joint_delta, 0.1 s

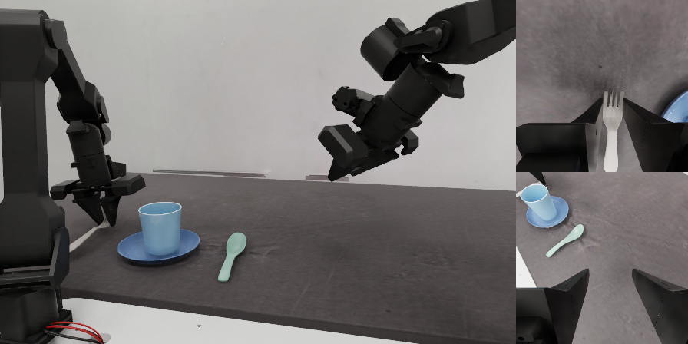R joints 40 71 57 -37 -7 -10, 245 -75 167, 40 50 -77, 79 -62 1, 52. L joints 23 102 67 -54 8 23, 296 405 31, 6 -12 -99, -1 -99 12, 19. Camera -333 -52 289, 96 20 -21, 20 -98 0

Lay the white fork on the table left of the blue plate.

R500500500500500500499 L496526509499494497489
